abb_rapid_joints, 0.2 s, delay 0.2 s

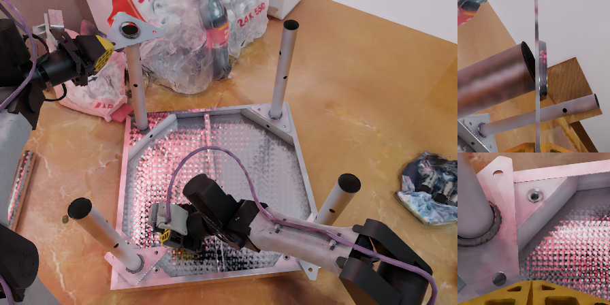R joints 55 108 70 -5 -30 -22, 216 140 121, -4 81 -58, 100 3 -3, 0. L joints 7 105 106 -13 53 -54, 517 241 398, 69 -71 -13, -23 -39 89, 2. Camera -17 -5 831, 54 0 -84, 0 -100 0
T_ROB_R: MoveAbsJ [55.1,107.7,70.3,-4.7,-29.8,-22.4], vmax, fine, tool0;
T_ROB_R: g_MoveTo 0.0;
T_ROB_L: MoveAbsJ [7.3,105.3,106.0,-12.9,52.5,-54.5], vmax, fine, tool0;
T_ROB_L: g_MoveTo 2.0;

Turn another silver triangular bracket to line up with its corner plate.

T_ROB_L: MoveAbsJ [7.5,105.7,105.7,-12.4,50.2,-74.6], vmax, fine, tool0;
T_ROB_L: g_MoveTo 0.0;
